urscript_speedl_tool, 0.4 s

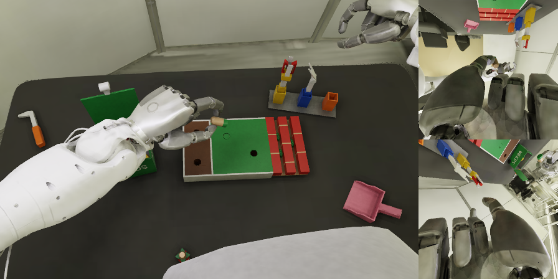R 284 498 495, -54 84 11, -26 -4 -96, 28, tips -49 -72 197, -46 -107 197, -28 -73 100, -8 -77 94, 10 -85 84. L 12 549 320, 79 57 23, 23 -62 75, 14, tips -46 81 191, -45 103 189, -28 77 99, -7 79 94, 11 86 83. Camera 766, 0 89 45, 100 0 0

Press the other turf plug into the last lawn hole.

speedl(in_tool([-0.005, 0.013, 0.018, -0.05, -0.05, 0.00]), a=5) # right
rq_move(174) # right
set_thumb([0.000, 0.000, 0.000]) # right
set_index([0.000, 0.000, 0.000]) # right
set_middle([0.000, 0.000, 0.000]) # right
set_ring([0.000, 0.000, 0.000]) # right
set_little([0.000, 0.000, 0.000]) # right
speedl(in_tool([0.000, 0.000, 0.000, 0.00, 0.00, 0.00]), a=5) # left
rq_move(255) # left
set_thumb([0.000, 0.000, 0.000]) # left
set_index([0.000, 0.000, 0.000]) # left
set_middle([0.000, 0.000, 0.000]) # left
set_ring([0.000, 0.000, 0.000]) # left
set_little([0.000, 0.000, 0.000]) # left
